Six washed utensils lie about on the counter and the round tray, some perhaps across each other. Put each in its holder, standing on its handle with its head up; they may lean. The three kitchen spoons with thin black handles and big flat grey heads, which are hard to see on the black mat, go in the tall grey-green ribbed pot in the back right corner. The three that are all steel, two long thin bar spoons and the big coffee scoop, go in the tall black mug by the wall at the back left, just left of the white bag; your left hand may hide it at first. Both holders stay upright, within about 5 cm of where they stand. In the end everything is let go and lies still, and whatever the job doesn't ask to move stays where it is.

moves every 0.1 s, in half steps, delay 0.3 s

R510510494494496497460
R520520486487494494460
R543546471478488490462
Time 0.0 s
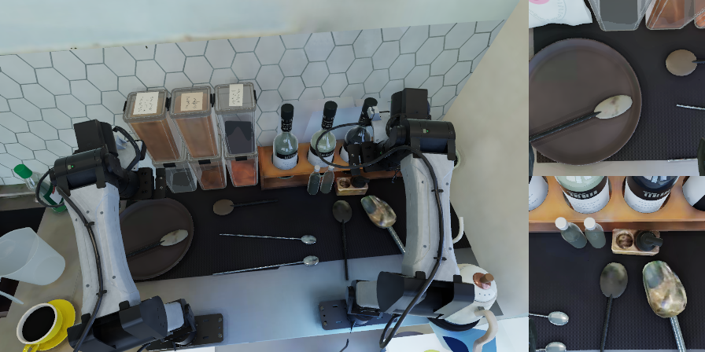C556 R558648356497588548599498510098 L422651341496590543600500508098

R563568457470484487483
R581598440463480484491
R584612434460474482500
R586622433461470481500
R589618438468468479500
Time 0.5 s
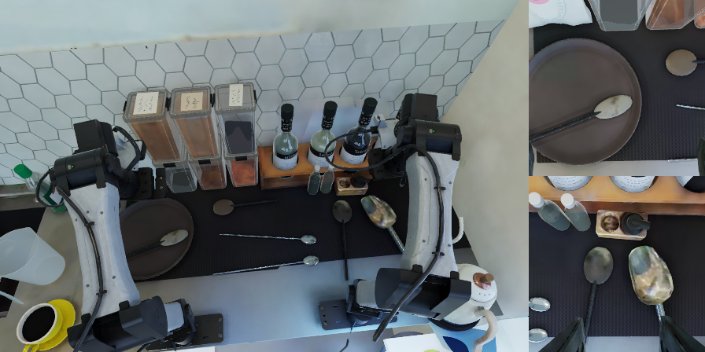C556 R566655353501592540599494513043 L422651341496590543600500508098

R589622447473468481500
R586624453477468481500
R578632463480472481500
R571638471483474482500
R557630483489480485500
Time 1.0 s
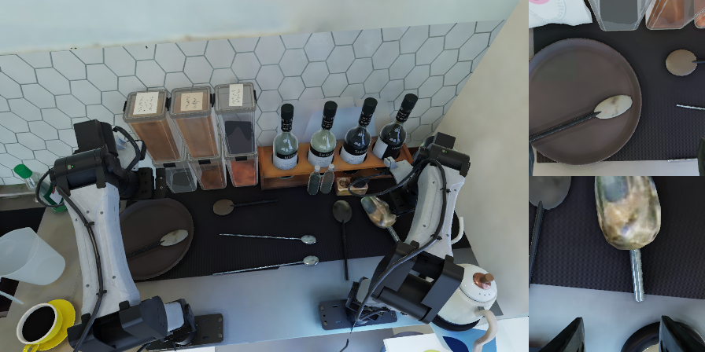C556 R585684337505599512596492527043 L422651341496590543600500508098

R547616494496484489500
R535584505501488490500
R525562511505492493500
R516534512503494494500
R510518506
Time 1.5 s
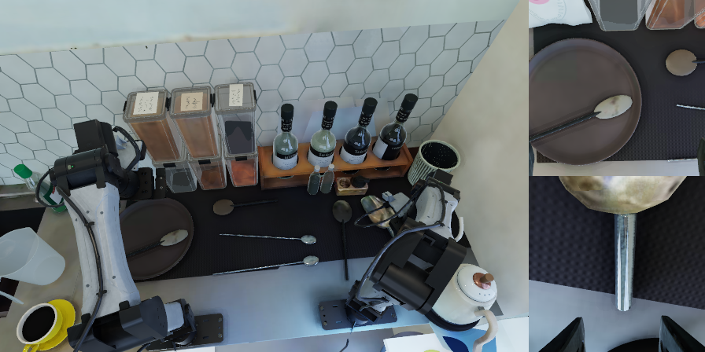C556 R594710331510599502592490537043 L422651341496590543600500508098

R504508500
R499506494
R495508491
R494508490496500505500
R494508490496500505500
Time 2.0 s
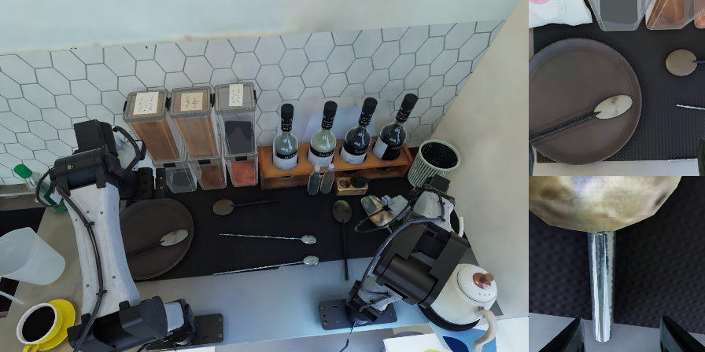C556 R596714333514599506591485539043 L422651341496590543600500508098

R494506490
R496502493
R496500498
hold
hold
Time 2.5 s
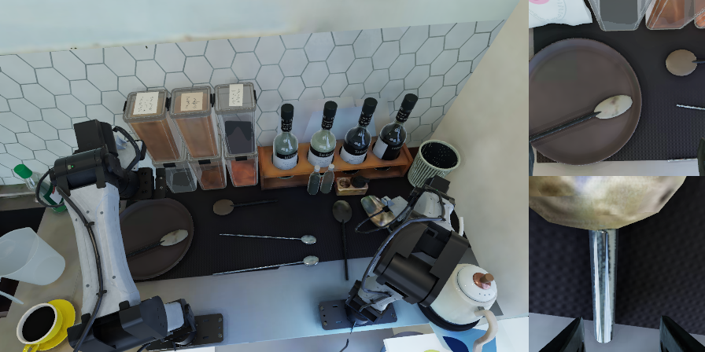C556 R596714333513599505591486539043 L422651341496590543600500508098

R495510496500502500500
R492520493500506500500
R493530495500506500500
R498532501503508498500
R505528509505506497500
R506524510505504497500
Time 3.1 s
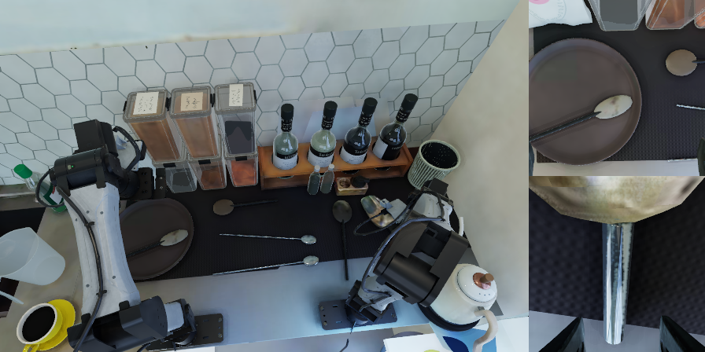C556 R594717330511599502591489539043 L422651341496590543600500508098

R508518514506504494500
R508516514506502494500
R505514513505502497500
R507514512505502497500
R506510510505502497500
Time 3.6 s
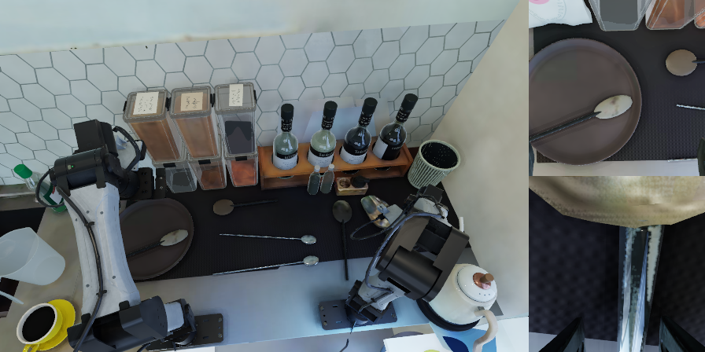C556 R594723330511599502592489537043 L422651341496590543600500508098

R503510510
R503510510
R503510510
R503510510
R503510510
R503510510
R503510510
R503510510503502498460
R503510510503502498460
R504508511505502497479
R503506505503502498486
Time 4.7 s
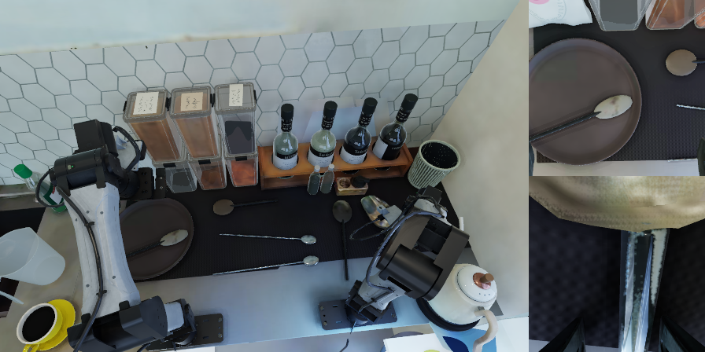C556 R594723330511599502592489537022 L422651341496590543600500508098

R503506505503502498486
R503506505503502498486
R500490500 L513504506501498497500
R496474493 L523506512501496495500
R487438482507498496490 L545512523504490486500
R479404475513496495490 L555512528507484480500
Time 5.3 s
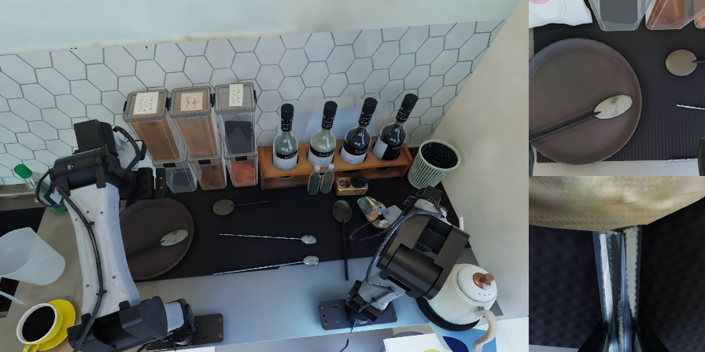C556 R594724330512599503592488537015 L422652341496590543600500508098

R459372480527486491490 L560514533510476473500
R437362487538476490490 L558510534513470470500
R409376506548464491490 L555504531515468466500
R390394521555458492490 L552496530519468464500
R370424539558454492490 L547492526520468463500
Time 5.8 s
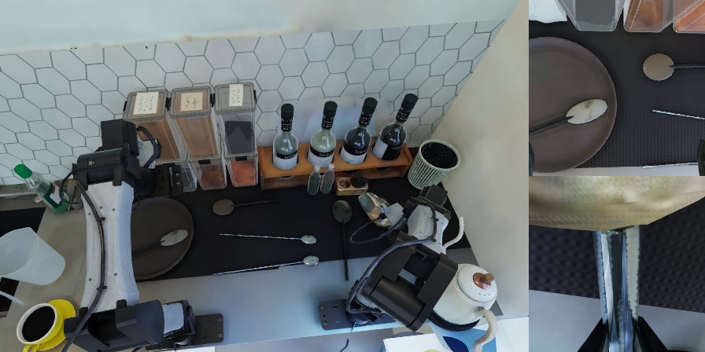C556 R591711327517598512591480537015 L432656345503590543599492512098

R364444548558456492490 L547492526519468461500
R364458559559462494490 L547492526519468461500
R375458571563470494490 L547492526519470461500
R385458584568482494490 L545490527519470461500
R390452593570490494490 L543488526519470461500
